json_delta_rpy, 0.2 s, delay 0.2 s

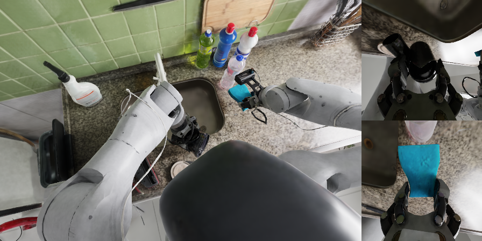R 279 -380 212, 34 -3 -94, -10 -99 0, 64. L 281 -91 250, -39 -19 -90, 23 -97 10, 72. Camera 191 17 956, 23 -15 -96, -56 -83 0

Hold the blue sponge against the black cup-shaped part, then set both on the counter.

{"right": {"position": {"x": 11.3, "y": 23.6, "z": 2.6}, "rotation": {"roll": 0.2, "pitch": -1.4, "yaw": 9.5}, "grip": 0.37}, "left": {"position": {"x": 17.0, "y": 6.5, "z": 4.0}, "rotation": {"roll": -6.2, "pitch": -8.7, "yaw": -11.4}, "grip": 0.42}}
